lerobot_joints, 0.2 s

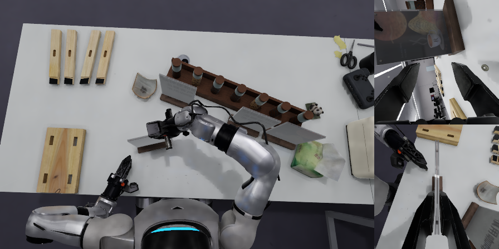R joints -113 -40 101 5 82 24 44, 261 62 185, -12 60 -79, 98 21 0, 6. L joints -31 84 -121 -40 21 46 66, 192 161 78, 89 -40 -20, -16 14 -98, 55. Camera 155 2 849, 20 -5 -98, -2 -100 5
{"right_j1.pos": -112.6, "right_j2.pos": -39.8, "right_j3.pos": 101.0, "right_j4.pos": 5.1, "right_j5.pos": 81.8, "right_j6.pos": 23.9, "right_j7.pos": 44.4, "right_grip.pos": 7, "left_j1.pos": -31.4, "left_j2.pos": 84.4, "left_j3.pos": -120.9, "left_j4.pos": -40.0, "left_j5.pos": 21.3, "left_j6.pos": 46.0, "left_j7.pos": 65.9, "left_grip.pos": 65}

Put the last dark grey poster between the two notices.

{"right_j1.pos": -112.6, "right_j2.pos": -39.9, "right_j3.pos": 101.0, "right_j4.pos": 5.0, "right_j5.pos": 81.8, "right_j6.pos": 23.8, "right_j7.pos": 44.3, "right_grip.pos": 0, "left_j1.pos": -31.4, "left_j2.pos": 84.4, "left_j3.pos": -120.9, "left_j4.pos": -40.0, "left_j5.pos": 21.3, "left_j6.pos": 46.0, "left_j7.pos": 65.9, "left_grip.pos": 66}
